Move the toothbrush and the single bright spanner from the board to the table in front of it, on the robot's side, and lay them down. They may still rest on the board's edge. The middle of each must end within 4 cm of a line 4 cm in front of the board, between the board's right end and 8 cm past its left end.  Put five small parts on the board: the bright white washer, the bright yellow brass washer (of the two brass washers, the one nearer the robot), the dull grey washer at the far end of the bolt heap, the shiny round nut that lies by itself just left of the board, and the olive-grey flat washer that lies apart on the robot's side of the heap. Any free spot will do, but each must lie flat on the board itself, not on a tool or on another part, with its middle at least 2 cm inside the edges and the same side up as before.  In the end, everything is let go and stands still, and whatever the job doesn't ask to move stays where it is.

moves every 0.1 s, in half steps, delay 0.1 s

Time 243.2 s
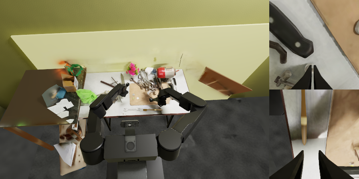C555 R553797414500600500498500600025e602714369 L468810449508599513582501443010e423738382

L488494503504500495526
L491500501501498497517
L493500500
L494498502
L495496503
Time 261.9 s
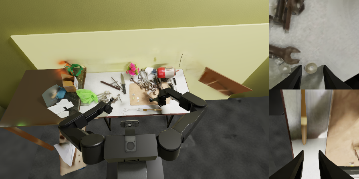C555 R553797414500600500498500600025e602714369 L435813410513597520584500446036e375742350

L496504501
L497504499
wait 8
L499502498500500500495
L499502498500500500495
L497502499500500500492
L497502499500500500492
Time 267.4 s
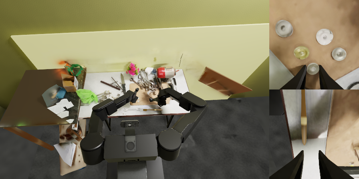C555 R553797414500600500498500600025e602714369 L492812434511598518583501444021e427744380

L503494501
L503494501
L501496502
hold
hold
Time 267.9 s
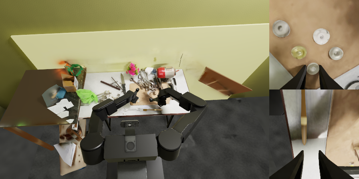C555 R553797414500600500498500600025e602714369 L492812434511598518583501444021e427744380

hold
L501498502500500500514
L501498502498502501509
L499498503500500500505
L497498507
L498498504
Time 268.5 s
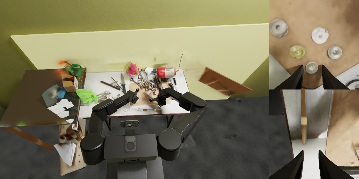C555 R553797414500600500498500600025e602714369 L493812433511598517582500443030e427744380

L498498504
L500484507
L498470511
L493448512
L493434507
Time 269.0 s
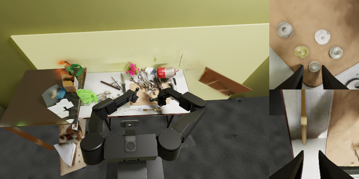C555 R553797414500600500498500600025e602714369 L492807435510598517583501444030e426742380

L484434498
L473444491
L477464487
L488474489e476476504
L498486494e492480505
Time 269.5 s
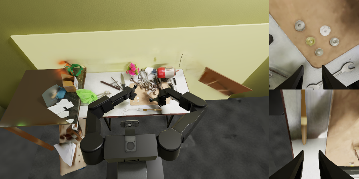C555 R553797414500600500498500600025e602714369 L489796433512598516583499444030e420737381

L496492501
L496504498
L497506495
L497506495
L497506495
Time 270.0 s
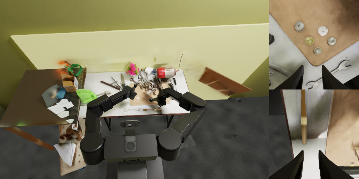C555 R553797414500600500498500600025e602714369 L489794434512598518582500443030e419735382

L496504498
L496504498
L499502498
hold
hold
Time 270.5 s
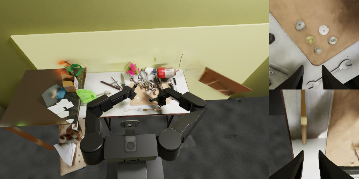C555 R553797414500600500498500600025e602714369 L488794434512598518582500443030e419735382

hold
hold
hold
hold
hold
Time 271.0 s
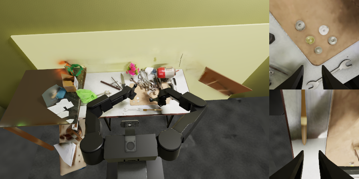C555 R553797414500600500498500600025e602714369 L488794434512598518582500443030e419735382

hold
hold
hold
hold
hold
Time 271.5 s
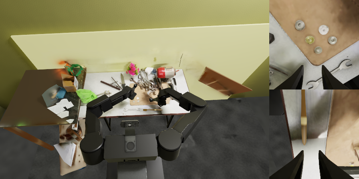C555 R553797414500600500498500600025e602714369 L488795433512598518582500443030e419735382

done
